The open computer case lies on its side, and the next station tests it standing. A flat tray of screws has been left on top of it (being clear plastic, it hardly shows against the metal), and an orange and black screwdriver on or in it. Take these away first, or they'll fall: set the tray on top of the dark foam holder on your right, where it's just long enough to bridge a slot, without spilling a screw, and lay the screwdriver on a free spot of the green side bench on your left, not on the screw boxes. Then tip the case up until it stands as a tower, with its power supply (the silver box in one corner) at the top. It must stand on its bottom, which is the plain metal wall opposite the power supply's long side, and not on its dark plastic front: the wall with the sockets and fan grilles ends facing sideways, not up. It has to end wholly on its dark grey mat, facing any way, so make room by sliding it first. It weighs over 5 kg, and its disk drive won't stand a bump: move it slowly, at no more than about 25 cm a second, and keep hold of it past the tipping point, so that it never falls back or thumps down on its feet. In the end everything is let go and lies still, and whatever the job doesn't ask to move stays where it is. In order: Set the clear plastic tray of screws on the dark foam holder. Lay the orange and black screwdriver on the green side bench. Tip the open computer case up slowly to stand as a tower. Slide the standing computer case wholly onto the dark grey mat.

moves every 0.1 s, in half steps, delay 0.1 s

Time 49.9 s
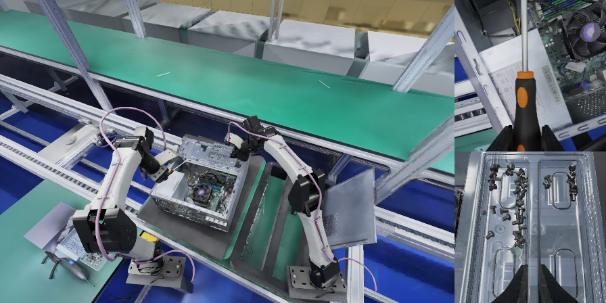C550 R507675392440577519534503594007 L438667358517597517575499434022

R502494500
R500494500
R500494500
R530494500 L474500499498486500500
R561494501502504500500 L445500498498474500500
R574496499 L433500498498468500500
R587500506 L429500494498466500500
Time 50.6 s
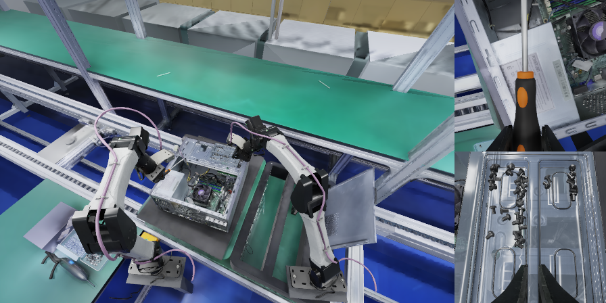C550 R512674390441578519534503594007 L433667358515597518580499439022

R584504508502502504500 L429500494498466500500
R573512502 L433500494498466500500
R572514498 L431500496498464500500
R572510498500498502500 L429500496498464502500
R568510496 L431502496498466502500
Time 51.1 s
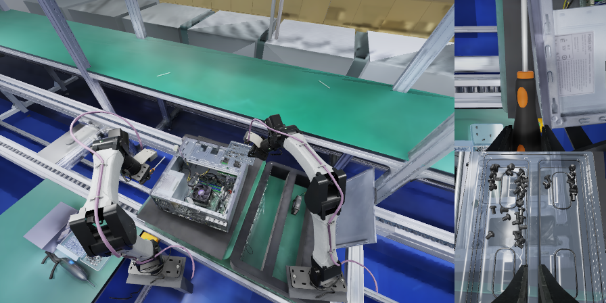C550 R530673392441578522538502593007 L419666358511597521591498459022

R574508495 L427502496498464502500
R577512491498498502500 L423500497498462502500
R573516485 L425500499498464502500
R577518483494498503500 L423502497498464502500
R577514485494498503500 L423504495496462502500
